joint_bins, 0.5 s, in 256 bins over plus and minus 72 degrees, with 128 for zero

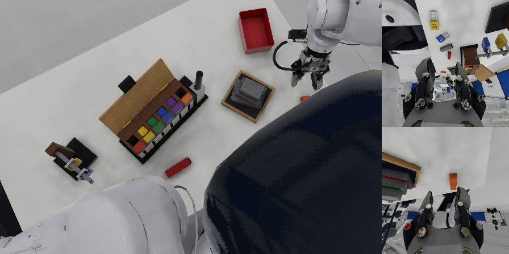R joints 7 -40 -25 -62 43 31 62, 345 -364 79, -31 24 -92, -55 -83 -3, 50. L joints -37 -111 142 -108 175 4 -75, 319 306 201, 0 -37 -93, 100 0 0, 46. Camera 260 71 1023, 16 -10 -98, -54 -84 0

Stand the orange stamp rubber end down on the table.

128 127 125 129 122 122 130 120 128 128 128 128 128 128 128 110
